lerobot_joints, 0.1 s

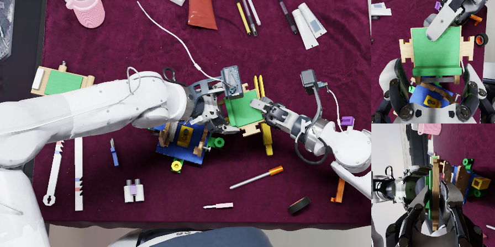R joints -21 -16 -10 -111 57 -7 13, 438 -132 218, 52 79 -33, -3 -37 -93, 16. L joints -8 -71 38 -90 -6 -16 -2, 425 -82 211, 9 -77 -63, -97 -20 10, 98. Camera 118 21 1326, 24 0 -97, 2 -100 0
{"right_j1.pos": -20.6, "right_j2.pos": -15.8, "right_j3.pos": -10.4, "right_j4.pos": -110.6, "right_j5.pos": 56.7, "right_j6.pos": -6.7, "right_j7.pos": 13.3, "right_grip.pos": 13, "left_j1.pos": -8.2, "left_j2.pos": -70.9, "left_j3.pos": 37.8, "left_j4.pos": -89.9, "left_j5.pos": -5.6, "left_j6.pos": -15.6, "left_j7.pos": -1.7, "left_grip.pos": 77}

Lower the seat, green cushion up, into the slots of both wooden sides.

{"right_j1.pos": -20.7, "right_j2.pos": -15.7, "right_j3.pos": -10.3, "right_j4.pos": -110.6, "right_j5.pos": 56.6, "right_j6.pos": -7.0, "right_j7.pos": 13.1, "right_grip.pos": 0, "left_j1.pos": -9.3, "left_j2.pos": -69.3, "left_j3.pos": 38.0, "left_j4.pos": -91.3, "left_j5.pos": -5.5, "left_j6.pos": -16.1, "left_j7.pos": -2.1, "left_grip.pos": 78}
